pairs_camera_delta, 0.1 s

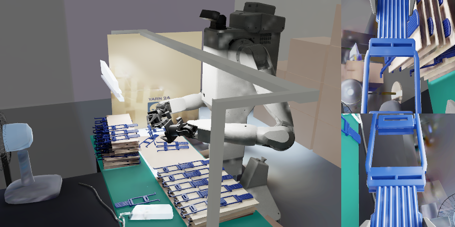R -117 72 1901, -31 49 -82, -41 -84 -35, 38. L -61 97 1789, -76 9 65, 40 84 36, 75. Camera 960, 0 -94 -34

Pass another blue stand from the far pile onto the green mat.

R: position x=+0 y=+0 z=+0 rotation rx=-0.1 ry=+0.1 rz=+0.0 grip=-26 | L: position x=-14 y=-2 z=+12 rotation rx=+0.2 ry=-0.5 rz=-0.2 grip=+2
